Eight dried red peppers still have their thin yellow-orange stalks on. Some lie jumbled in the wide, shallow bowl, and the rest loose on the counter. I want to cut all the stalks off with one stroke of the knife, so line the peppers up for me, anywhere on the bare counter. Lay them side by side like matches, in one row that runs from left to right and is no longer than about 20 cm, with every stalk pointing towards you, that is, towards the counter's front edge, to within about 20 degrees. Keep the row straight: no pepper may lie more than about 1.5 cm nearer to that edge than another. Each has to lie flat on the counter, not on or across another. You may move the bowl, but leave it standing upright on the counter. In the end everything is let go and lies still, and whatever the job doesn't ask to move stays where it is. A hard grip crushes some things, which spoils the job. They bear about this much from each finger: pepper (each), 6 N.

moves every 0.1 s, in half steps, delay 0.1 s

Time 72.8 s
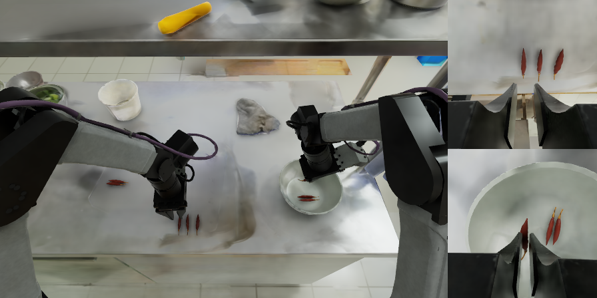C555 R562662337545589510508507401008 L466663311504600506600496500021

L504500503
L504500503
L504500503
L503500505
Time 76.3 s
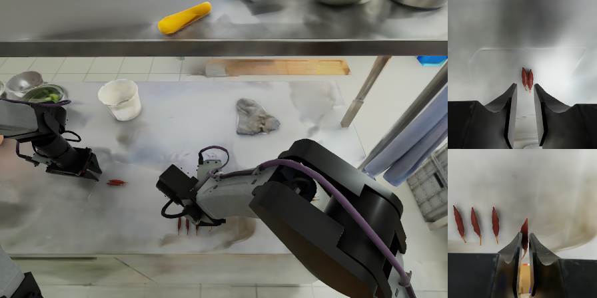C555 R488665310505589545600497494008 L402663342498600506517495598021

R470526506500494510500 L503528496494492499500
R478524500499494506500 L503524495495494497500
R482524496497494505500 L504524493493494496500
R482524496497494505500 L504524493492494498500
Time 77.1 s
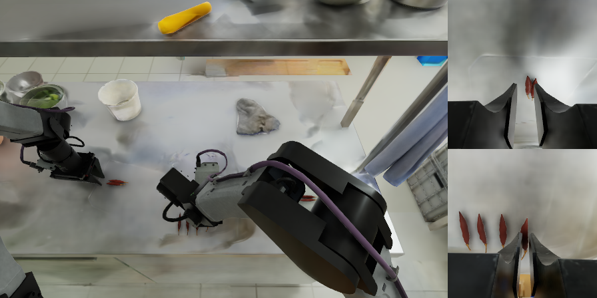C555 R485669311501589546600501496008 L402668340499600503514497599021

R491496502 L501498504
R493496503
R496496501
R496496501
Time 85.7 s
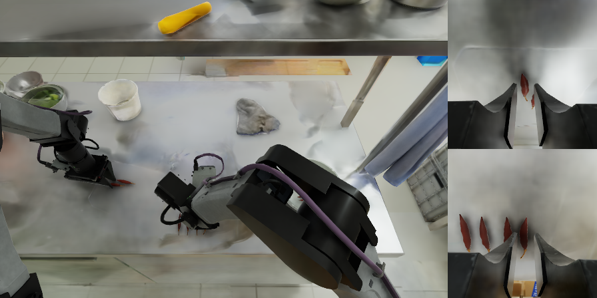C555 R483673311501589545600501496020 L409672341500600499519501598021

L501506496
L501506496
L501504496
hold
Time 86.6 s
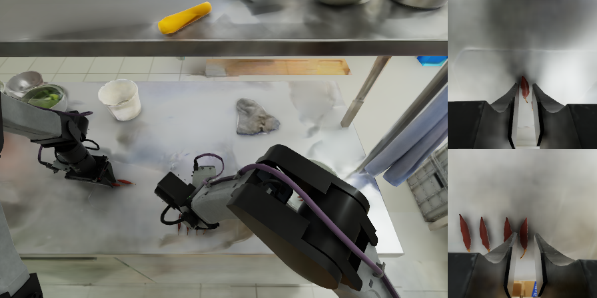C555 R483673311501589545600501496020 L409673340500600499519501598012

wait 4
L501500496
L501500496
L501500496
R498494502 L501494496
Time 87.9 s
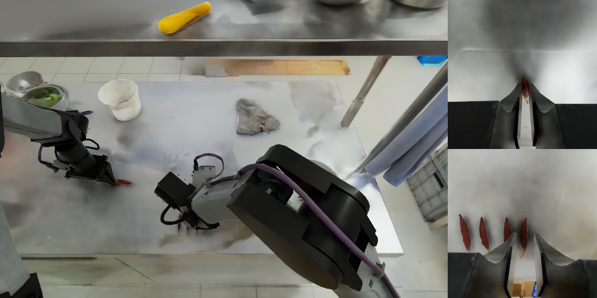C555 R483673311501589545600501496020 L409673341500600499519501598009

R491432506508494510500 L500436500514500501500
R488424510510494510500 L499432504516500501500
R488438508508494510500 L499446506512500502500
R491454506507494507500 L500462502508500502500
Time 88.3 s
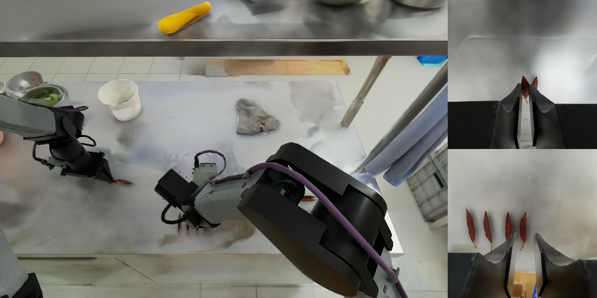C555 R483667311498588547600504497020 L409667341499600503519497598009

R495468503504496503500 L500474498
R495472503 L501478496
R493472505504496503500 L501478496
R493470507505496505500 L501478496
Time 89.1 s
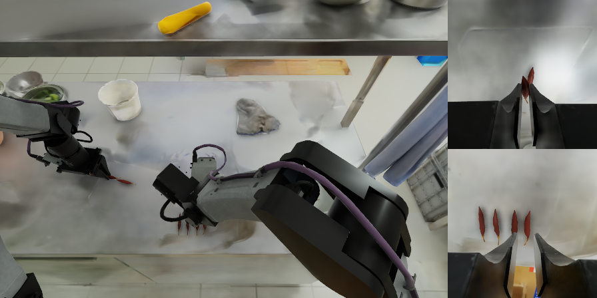C555 R482662312495587549600506499020 L409663341499600506519494598009

R500504498 L501504496
R498502498
R498502498
R498502498
R498502498
R498502498
R498502498
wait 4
R514490503500492500500 L500494500
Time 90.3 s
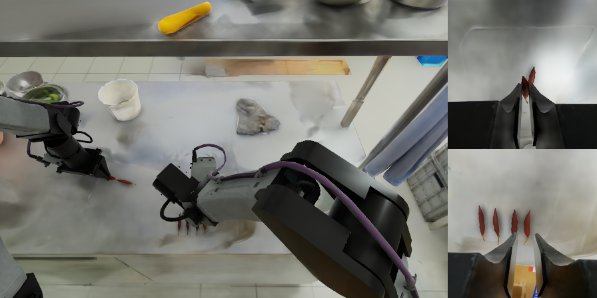C555 R482662311495587549600506499020 L409663341499600506519495598009

R527480508500482500500 L500490500
R568452518500454498500 L500480500
R599424536500432498500 L500472502
R626418554504406501500 L518472493502514500500
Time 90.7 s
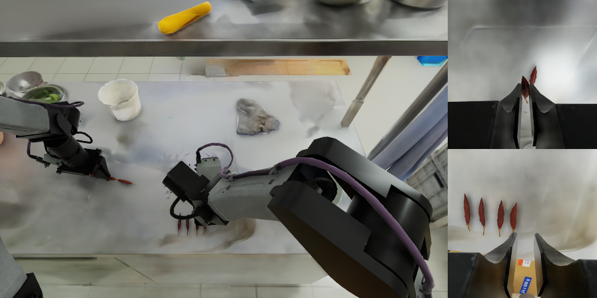C555 R491660310493589544599503511020 L409663340499600505519496598009

R634430562508384502500 L535476487502528500500
R640464553508368500500 L573484462502560500500
R640490543507356497500 L603492437498588502500
R638502536506350499500 L629494420500614502500
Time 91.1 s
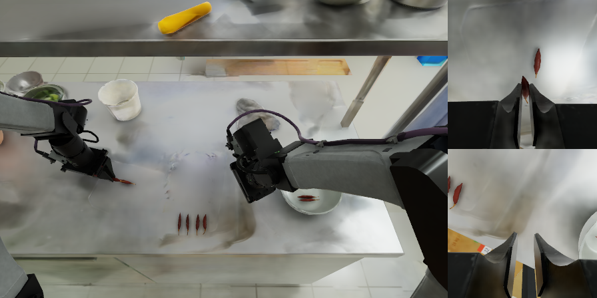C555 R517649320475590537586503552020 L417660336499600504534497594009

R639502528506348499500 L638492422502628500500
R621516527506358501500 L640490424506632501500
R609536526505368503500 L641492431506634499500
R573578505501396504500 L623500439507620497500
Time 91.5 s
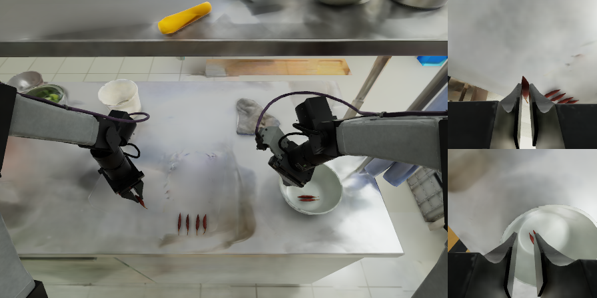C555 R542648329461590520543498590020 L441660321499600499583501555009

R538606483495424505500 L604508450507606497500
R503600476494452507500 L565532472507574497500
R484584487498470510500 L539554490507548497500
R486550499502484509500 L516562503505526497500
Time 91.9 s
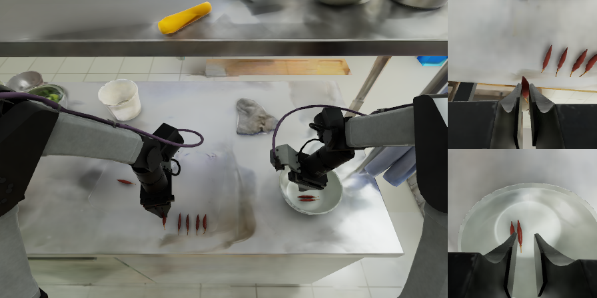C555 R552662329458591504510501599020 L458660311500600501600500507009

R487532503502492509500 L501564506502514498500
R488524498500494508500 L500544508504510499500
R489522494498496508500 L503530513505508497500
R487522491496496507500 L502522511505506497500
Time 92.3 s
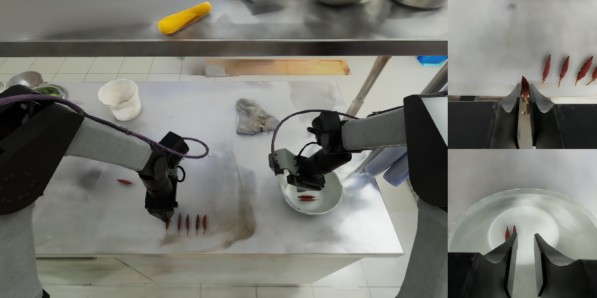C555 R551664330457590504506498600020 L459666311500600501600500501009

R488524489494498507500 L500520508502506498500
R490520488495498505500 L499520504
R495512493 L497520504
R496504497 L499516504
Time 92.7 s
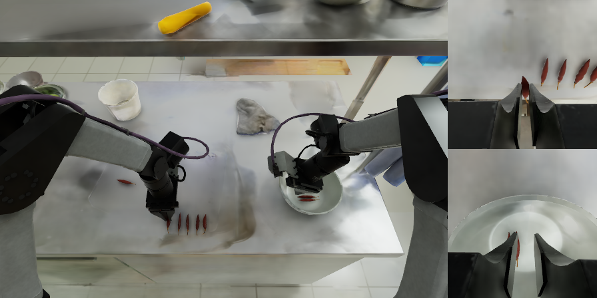C555 R550667329455589503505499600020 L459667311501600502600499500009

L500510502
R499502496 L500504502
R501502494
R501502496
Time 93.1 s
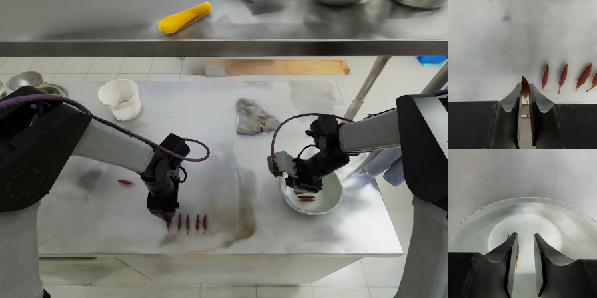C555 R550667329454589503504499600020 L459669312501600503600499498009

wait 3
R500502498500498500500 L500502500500502500500
R498502498502494498500 L504502501500504500500
R499508496502490498500 L506504501500506500500
R497512495502488498500 L507506504500508500500
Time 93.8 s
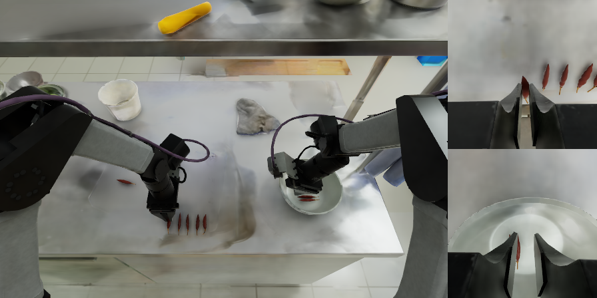C555 R550667329454589502503499600020 L459669312501600502600499497009

R496514497500488498500 L509508506500508500500
R498516498500492500500 L511508508500506500500
R498514500498494500500 L512506511
R497512504 L515504515502502498500
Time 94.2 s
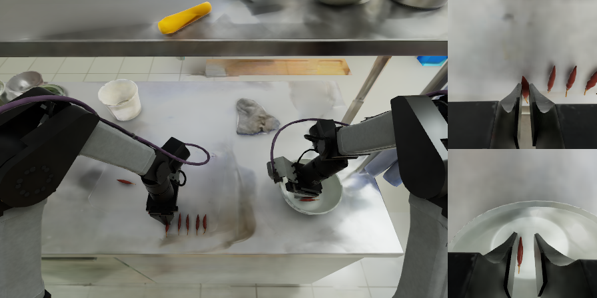C555 R550670327454589499499500600020 L458671310499600500600501495009

R497508505 L517502518
R498504510502496500500 L517502518502502498500
R498502512 L517500516
R498502512 L515498515
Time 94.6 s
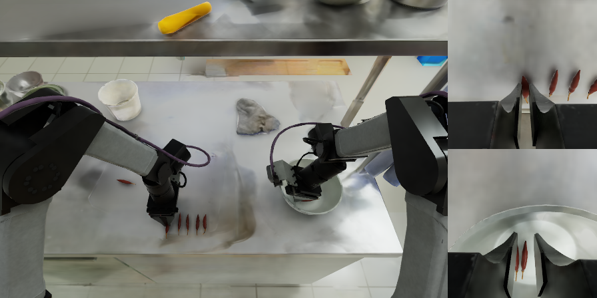C555 R550672326454589497498502600020 L458673310498600498600501495009

R497498514 L516496513
R497496514 L514496513
R497496514 L516496513
R497496514 L516496513
R497496514 L514496513
R497496514 L512496513
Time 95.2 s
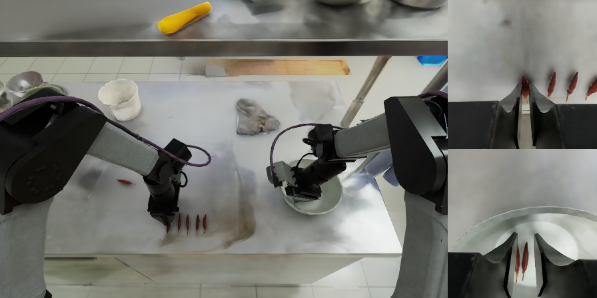C555 R550673326454589497497502600020 L458673310499600499600501495009

R498496512 L507496507
R499498506 L503498505
hold
hold
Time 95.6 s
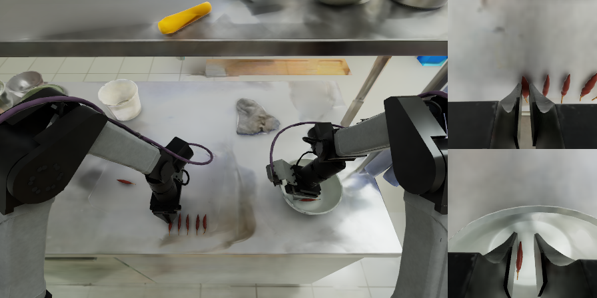C555 R550672327454589498497500600020 L459673312499600500600501494009

hold
L500500498500500500512
L500500498500500500512
L498500498500500500509
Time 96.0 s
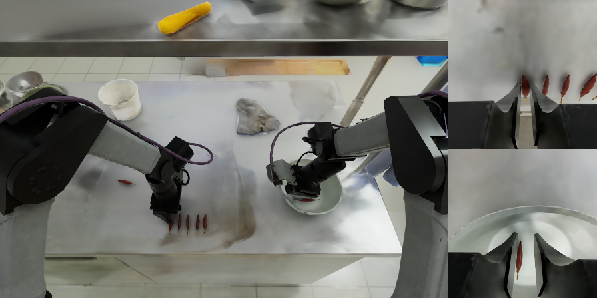C555 R550672327454589498497500600020 L460673312500600500600500494016

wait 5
R502498498 L502490502
R506498499 L503478507
R510498500 L509450514
R515498499 L516424522
R516498499498502500500 L499412526500488500500
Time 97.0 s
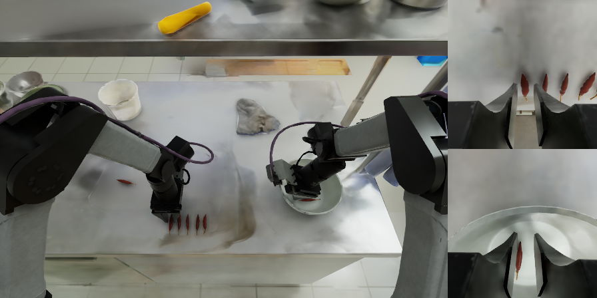C555 R550672328454589498496500600020 L460672312499600500600501494020

R519498498 L478412526500476500500
R523498499496506499500 L434434533498444500500
R526500495496508499500 L399456547496414499500
R524502491494508499500 L368470565498384500500
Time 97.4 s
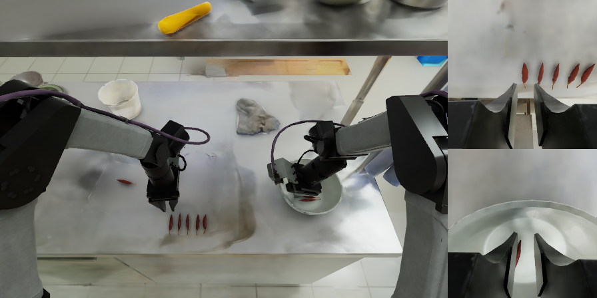C555 R551672329454589500497499600020 L457663318500600501600500506020

R522502490494508499500 L357474571498368498500
R522502490494508499500 L360476576498362498500
R524502491494510499500 L367476583500358498500
R526502491494510499500 L389482583502374498500
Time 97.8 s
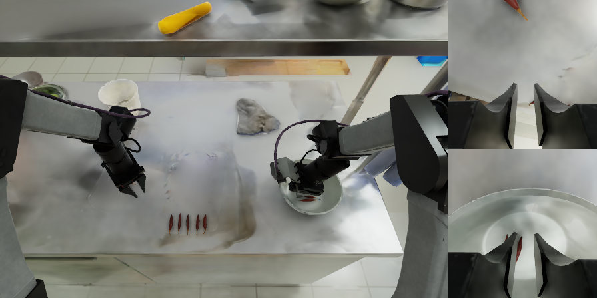C555 R553672329454589500498499600020 L433662330500600502576499565020

R527502489494510499500 L405494575500388498500
R525502489494510499500 L437524540495418497500
R525502489494510499500 L460546516492442498500
R523502488494510499500 L479544502492464498500
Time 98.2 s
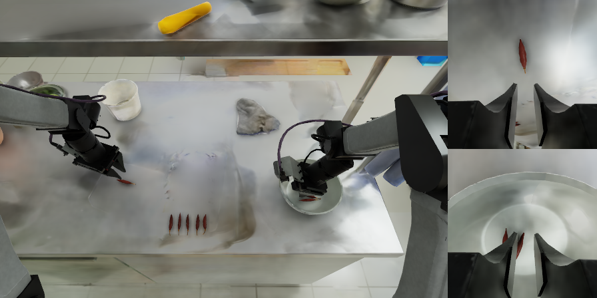C555 R555672329454589502501499600020 L419662342500600505535495594020

R525504489494508499500 L488536508498478500500
R521504488494508499500 L489516516502484500500
R517502487494506499500 L488506518504488501500
R513504486494504499500 L487502516504490501500
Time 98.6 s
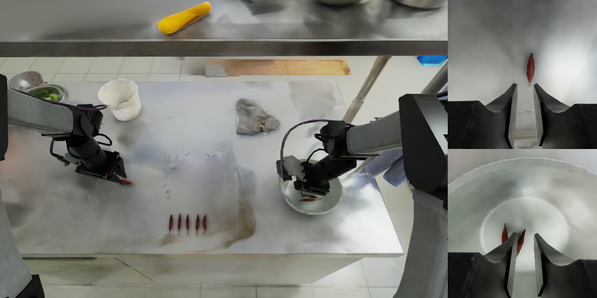C555 R557672330454589502503499600020 L419667341500600501527499596020

R511502486494504499500 L487500514504490501500
R511502486494504499500 L487500514504490501500
R513504486494504499500 L487500512504490501500
R511502486494504499500 L490500510502492500500
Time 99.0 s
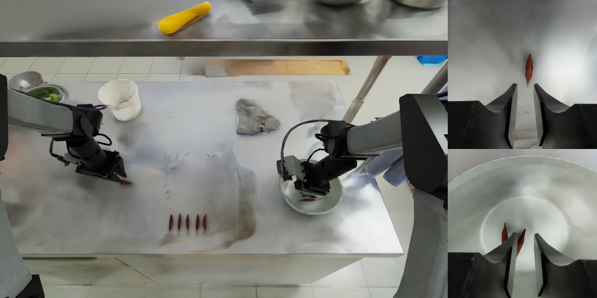C555 R557672330454589502503499600020 L419668341500600502525498597020

R509502487494504499500 L492500509
R504502489 L497500505
R502502490
R501502494
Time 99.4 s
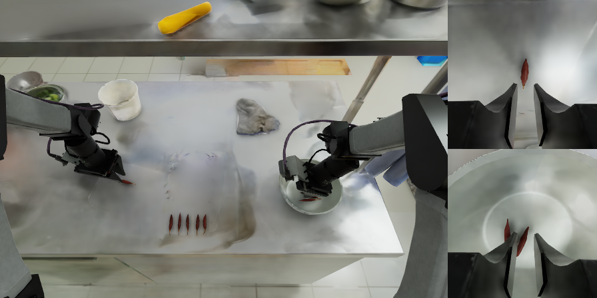C555 R558672329454589502504500600020 L418667343500600503522497597020

R501502494
R501502496
R501502496
R501502496
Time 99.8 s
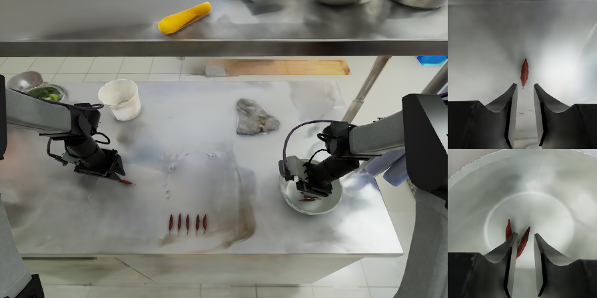C555 R558672328454589501505501600020 L418667343500600503522497598020

hold
hold
hold
hold
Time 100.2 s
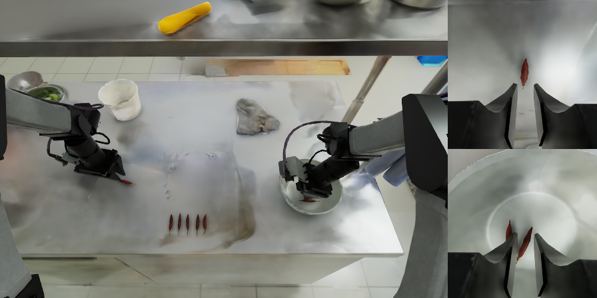C555 R558672328454589501505502600020 L418667343500600503522497598020

hold
R504500501502504498500 L502506502500506500509
R508500502502508500500 L503512507500512500509
R511500506502512498500 L503516507500512500505
R512498511504516499500 L503516507500514500500
R516498509504518499500 L501512504500510500500
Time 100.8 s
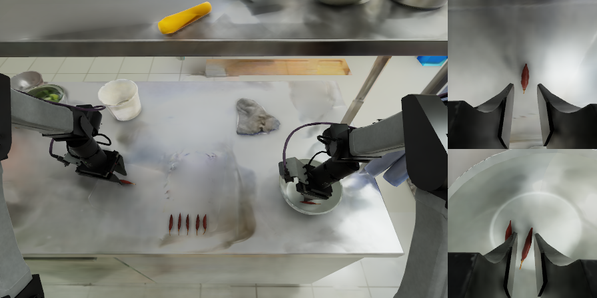C555 R558672327454589500508503600020 L418670343500600501524499597028

R520498510504520499500 L501512506500508500500
R520498510504518499500 L501510504500506500500
R523498509505516497500 L501508504500506500500
R521498508505512495500 L502506502500506500500
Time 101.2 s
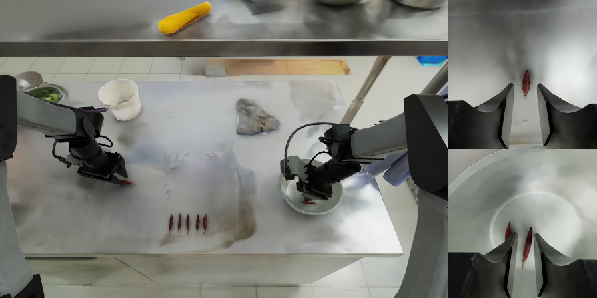C555 R558672327453588504514503599020 L418672342500600500525500597028

R519498508505508495500 L501506504500506500500
R519498508503506495500 L501502504
R519498508503506495500 L502500502
R519498508503506495500 L502498502
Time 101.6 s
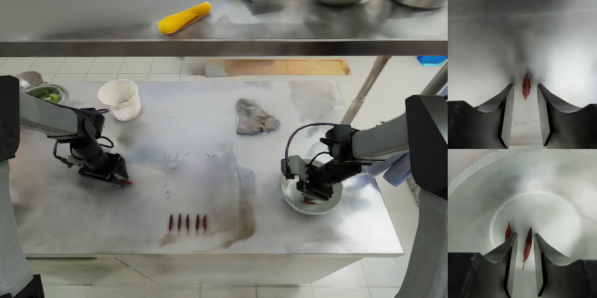C555 R558672327453588505516503599020 L418673343500600499526501597028

R519498508503506495500
R519498508503504495500
R519498508505504495500
R519498508505504495500
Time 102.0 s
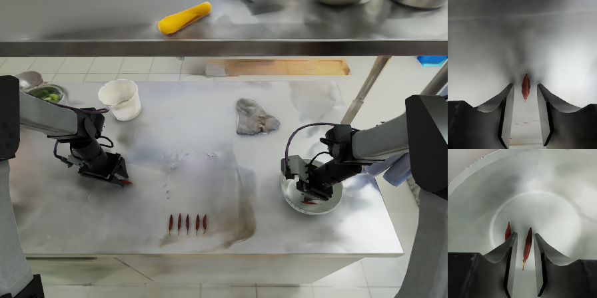C555 R558672327453588505517503599020 L417673343500600499527501596028

R519498508503504495500
R519498508503504495500
R513494505503504495500 L502500500500500500480
R510490502503504495500 L502500498500500500480
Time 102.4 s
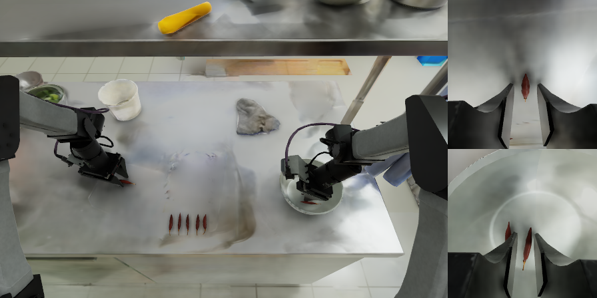C555 R558672327453588505517503599020 L417673343500600499528501596025

R514488503503506495500 L502500498500500500488
R518486504503508495500
R521488506503512495500
R525488507503514495500
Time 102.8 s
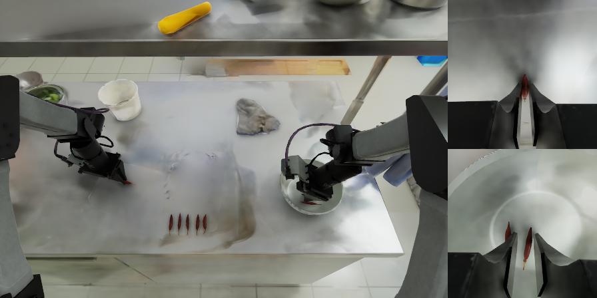C555 R558672326453588506518503598020 L417673343500600500528501596009

R523492509505512495500 L500494500
R520494510505510495500 L502490502502500500500
R518494512505506495500 L501480504506500501500
R516496511505506495500 L501470506508500502500
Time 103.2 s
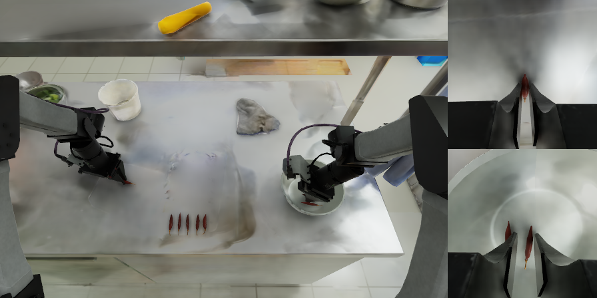C555 R559672326453588507522504598020 L417673343500600500528501596009

R516496509505504495500 L499460504510500502500
R516498509505504495500 L499454504510500500500
R516498509505504495500 L500450508512500500500
R516498509505504495500 L500456508510500500500
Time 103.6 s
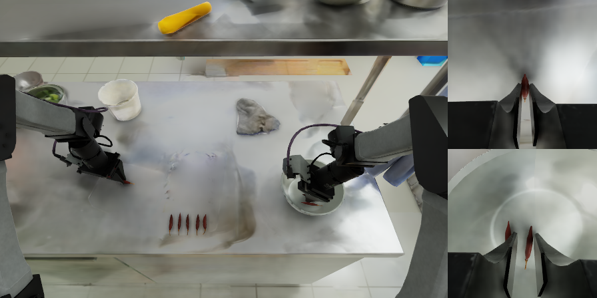C555 R559672326453588507522504597020 L417671343500600501528499596009

R516498509505504495500 L501462504508500500500
R516498509505504495500 L500464500508500502500
R516498509505504495500 L500462498508500502500
R516498509505504495500 L500458500510500502500
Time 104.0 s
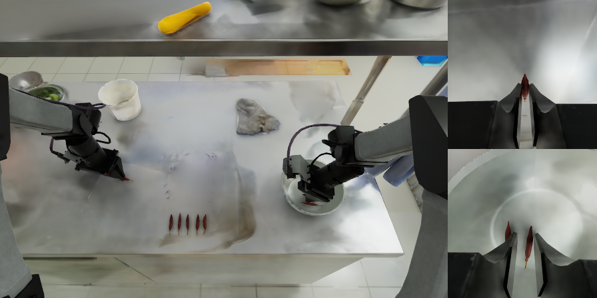C555 R559672326453588507522504597020 L417668343500600503528497596009

R516498509505504495500 L502462502510500500500
R516498509505504495500 L502468502508500500500
R516498509505504495500 L502476502506500499500
R516498509505504495500 L499478504
